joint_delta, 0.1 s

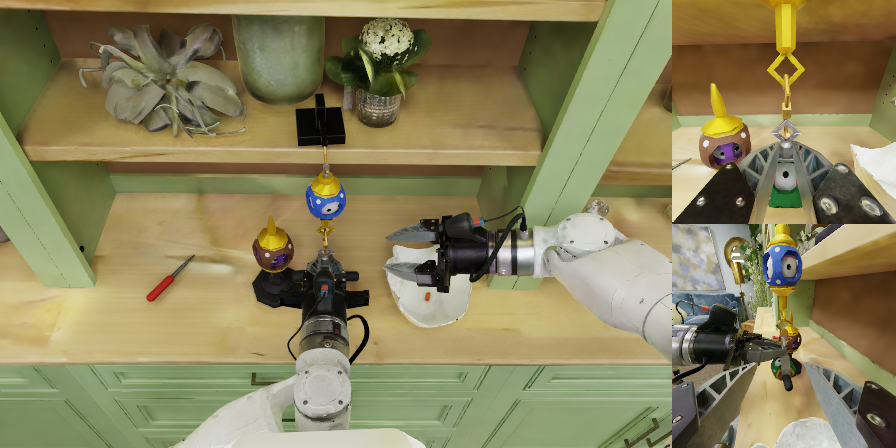R joints 0 -38 -32 -63 91 -22 65, 531 -127 202, 21 94 -26, 98 -22 0, 60. L joints 62 -70 -24 -105 -44 13 68, 550 -12 155, 98 -2 -19, -2 -100 0, 14. Camera 2 2 909, 65 -4 -76, -3 -100 2

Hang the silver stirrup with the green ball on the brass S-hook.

R500500500500500500500501 L502499502506501494497486
